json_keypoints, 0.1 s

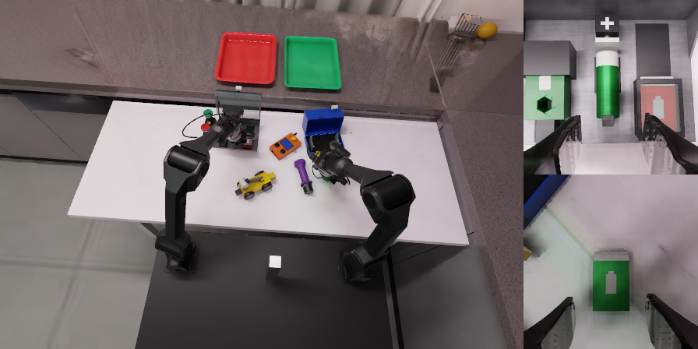R 328 -216 57, 32 -27 -91, -66 -75 -1, 51. L 456 152 66, 42 -2 -91, -5 -100 0, 45. Camera -179 37 995, 46 0 -89, 5 -100 2
{"right": {"points": [289.7, -183.2, 166.1, 352.0, -189.0, 57.7, 304.5, -242.5, 56.9]}, "left": {"points": [405.0, 153.5, 175.2, 454.2, 119.1, 66.3, 457.2, 184.0, 66.6]}}

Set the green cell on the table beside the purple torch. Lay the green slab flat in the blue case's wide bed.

{"right": {"points": [293.2, -185.6, 160.3, 355.7, -191.5, 51.9, 307.6, -245.0, 51.0]}, "left": {"points": [408.6, 153.3, 169.5, 458.4, 125.4, 60.8, 460.6, 177.7, 61.0]}}
